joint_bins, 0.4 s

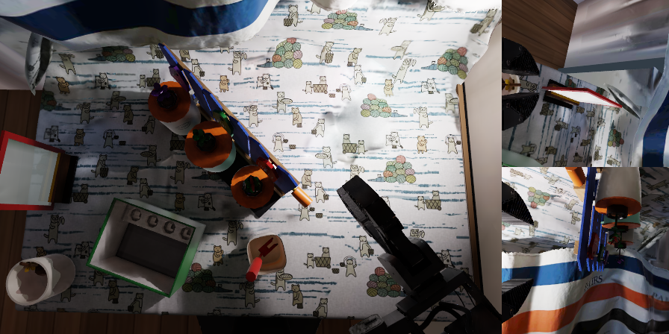R joints 62 -20 -2 -124 98 -18 -31, 199 -117 227, 81 58 -11, 4 15 99, 64. L joints 101 30 14 -116 43 -40 6, 19 453 205, 76 20 -62, 26 -97 1, 21. Camera 157 24 691, 15 2 -99, 2 -100 -1

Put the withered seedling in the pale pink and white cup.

done
